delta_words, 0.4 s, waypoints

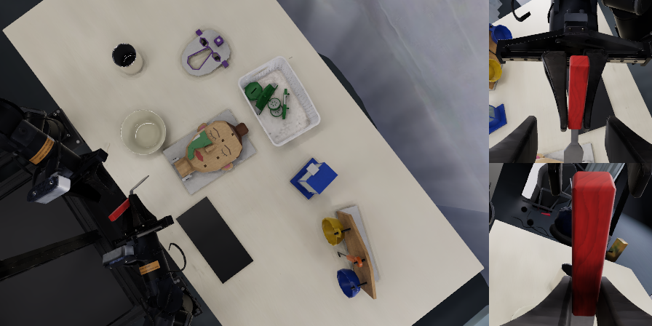R -244 877 -46, -37 10 92, 81 -45 38, 14. L -283 813 -22, 58 59 -56, -81 44 -38, 40. Camera 1175, 0 100 4, 100 0 0

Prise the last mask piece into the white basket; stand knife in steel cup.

R up 2 tipleft 1 close 14 L right 24 down 27 near 30 tipnear 1 close 1
